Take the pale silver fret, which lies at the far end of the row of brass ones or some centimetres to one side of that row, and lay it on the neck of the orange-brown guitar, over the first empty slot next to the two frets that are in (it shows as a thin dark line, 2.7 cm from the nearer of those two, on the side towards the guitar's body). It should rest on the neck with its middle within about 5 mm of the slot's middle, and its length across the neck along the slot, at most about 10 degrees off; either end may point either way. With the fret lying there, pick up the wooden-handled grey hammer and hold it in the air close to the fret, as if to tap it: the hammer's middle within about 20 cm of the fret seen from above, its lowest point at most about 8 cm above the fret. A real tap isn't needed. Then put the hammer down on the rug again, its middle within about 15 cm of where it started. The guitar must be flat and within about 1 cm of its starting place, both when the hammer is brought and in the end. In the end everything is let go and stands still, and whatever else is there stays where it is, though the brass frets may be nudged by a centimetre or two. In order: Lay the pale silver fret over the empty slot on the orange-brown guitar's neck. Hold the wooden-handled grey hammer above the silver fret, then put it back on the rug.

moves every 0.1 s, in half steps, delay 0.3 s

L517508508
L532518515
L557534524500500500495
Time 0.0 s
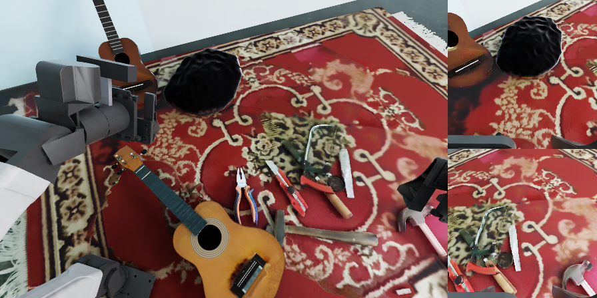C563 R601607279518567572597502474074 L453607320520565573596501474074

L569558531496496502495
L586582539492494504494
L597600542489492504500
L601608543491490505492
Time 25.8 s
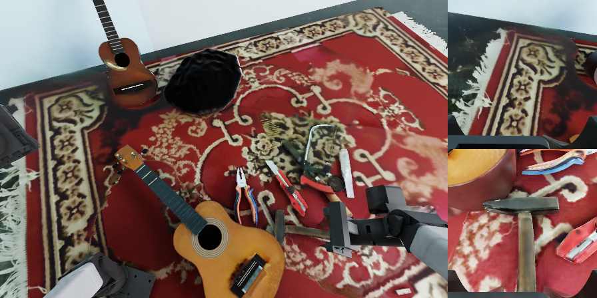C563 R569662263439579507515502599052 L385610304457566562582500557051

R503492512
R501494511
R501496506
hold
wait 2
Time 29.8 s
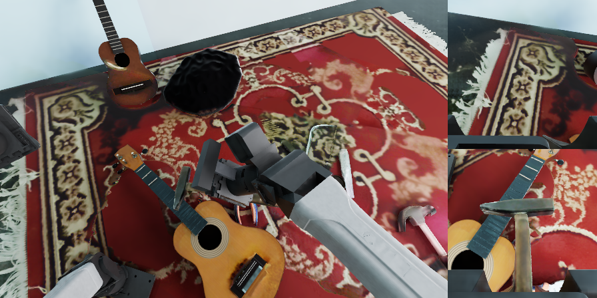C563 R494631286444582512521500598026 L386610304457566562582500557051

R454492517501506506490
R469484514504504505490
R483472509505504506490
R489466507505502506490
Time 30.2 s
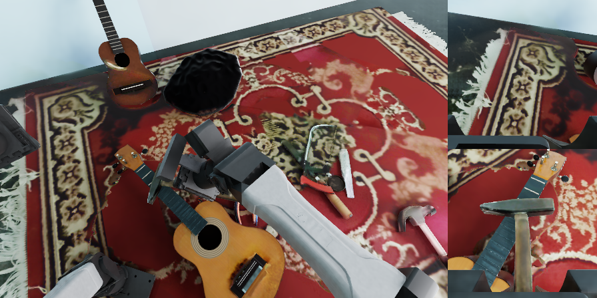C563 R482637289444582511523502597026 L386610304457566562582500557051

R492466507505500506490
R492466507504500508490
R492470504504500508490
R492472504504500508490
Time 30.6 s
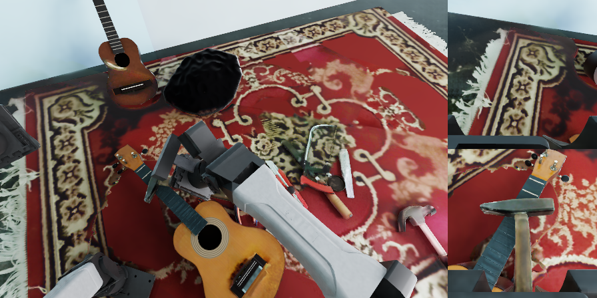C563 R482637290445582512525502597026 L386610304457566562582500557051

R495472504504500505490
R495472504504500505490
R495478504504498505490
R498490499
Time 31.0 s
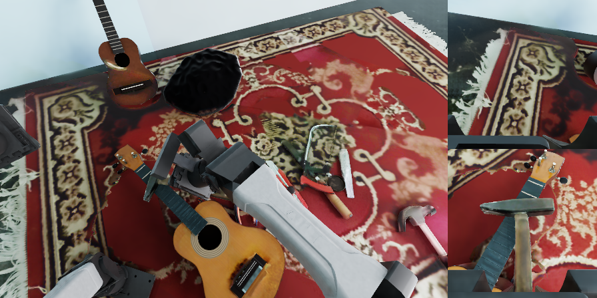C563 R481635290444582513525501597026 L386610304457566562582500557051

R500496497
R500496497
R500496497
R501496498
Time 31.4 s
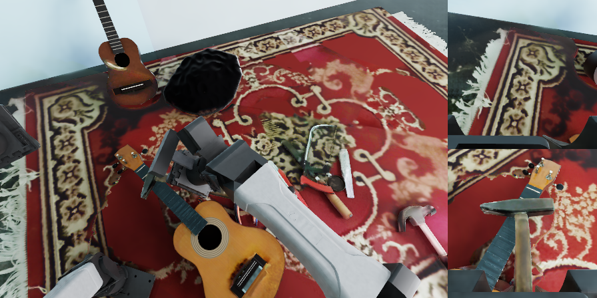C563 R481634291443581514525501597026 L386610304457566562582500557051

R501496498
R503496500
R503496500
hold
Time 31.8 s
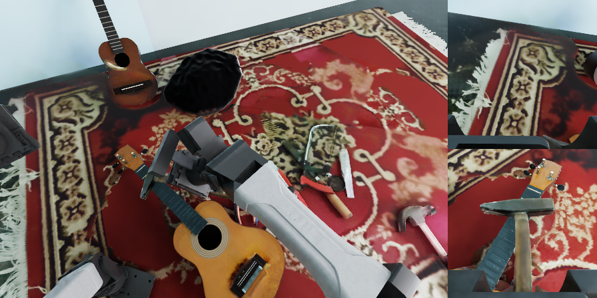C563 R480634290442581513524501597026 L386610304457566562582500557051

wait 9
R501496498
R500496500
R499496502
R499496502
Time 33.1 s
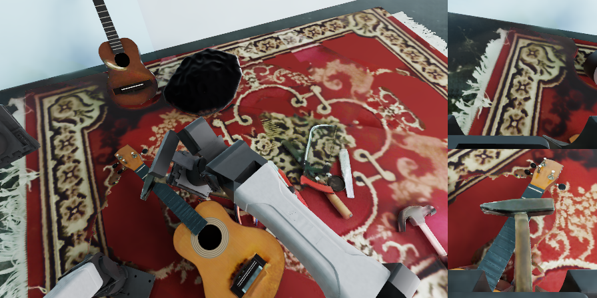C563 R481634290443581513524502597026 L386610304457566562582500557051

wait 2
R511492499
R521486496
R530482491
R533480493
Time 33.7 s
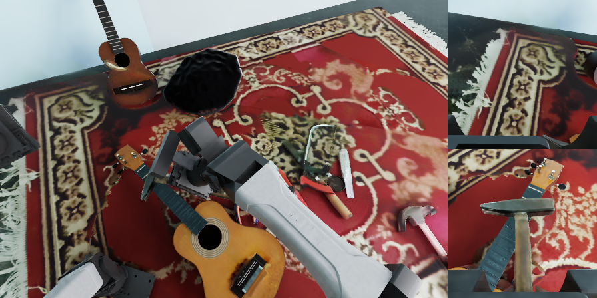C563 R481634290442581513524501597026 L386610304457566562582500557051

R539486495
R542492495
R545498492
R543498490
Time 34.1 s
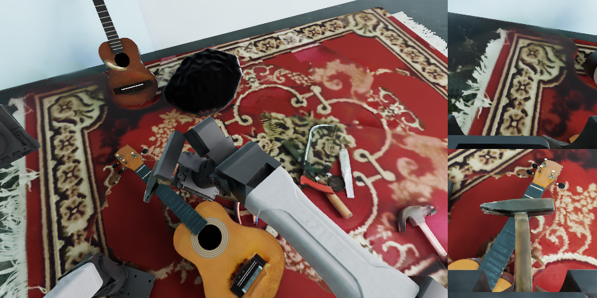C563 R485629288442580514524501597026 L386610304457566562582500557051

R544500489501498498490
R547500488
R554504486
R558506487501498498490
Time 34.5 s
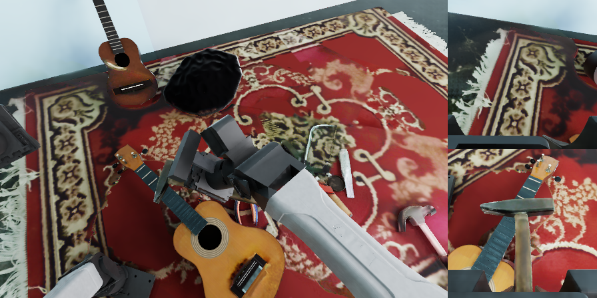C563 R494627286442580515524500597026 L386610304457566562582500557051

R561510487502498497490
R562512485502496497490
R570512481502496497490
R578514482504494498490
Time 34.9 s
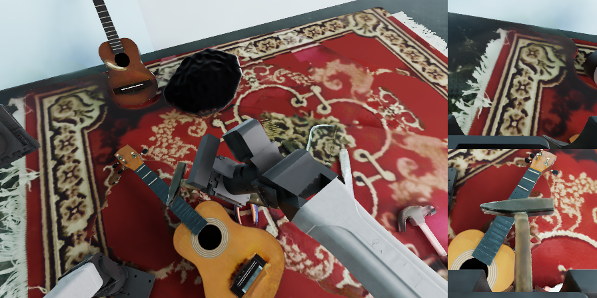C563 R502626284442580516524498597025 L386610304457566562582500557051

R590514479504494498490
R598516478505494496490
R606516474505492496490
R612518473506492495490
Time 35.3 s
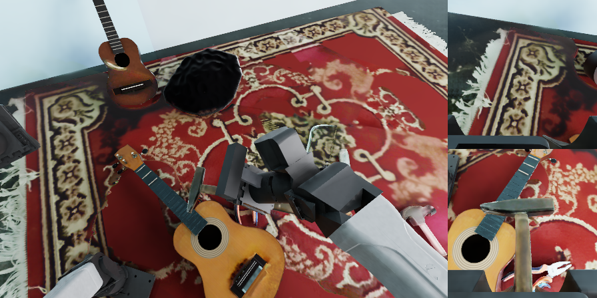C563 R516625280442579518524495597025 L386610304457566562582500557051

R617520470506490495490
R621522465505490496490
R622522463505488496490
R621522465505486496490
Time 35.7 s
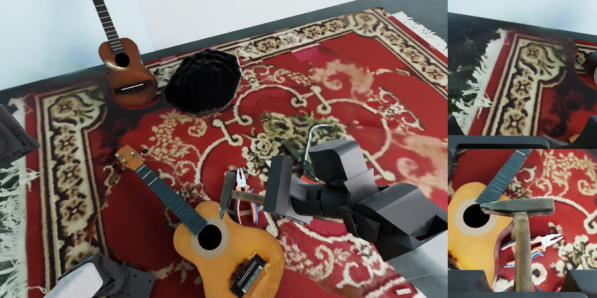C563 R539624275443579524524488596025 L386610304457566562582500557051

R617526467505484496490
R612528470507482498490
R599548473507480498490
R590562476507480501490
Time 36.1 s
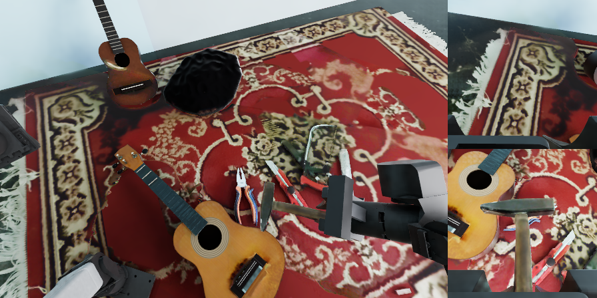C563 R559624269445579527525484596025 L386610304457566562582500557051

R548598484502482501490
R511624489496482505490
R485630491487484507490
R478626486474490510490
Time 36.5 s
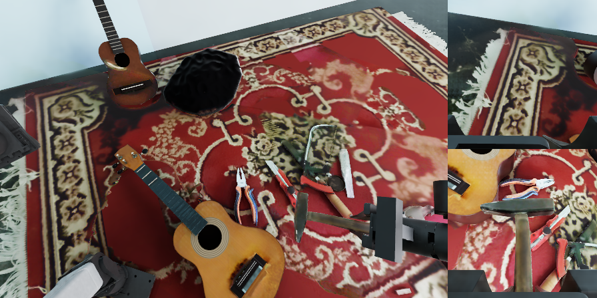C563 R577633265447579531521476595025 L386610304457566562582500557051

R480610487466494511490
R479596484463494512490
R481580482466496511490
R483570487469496511490
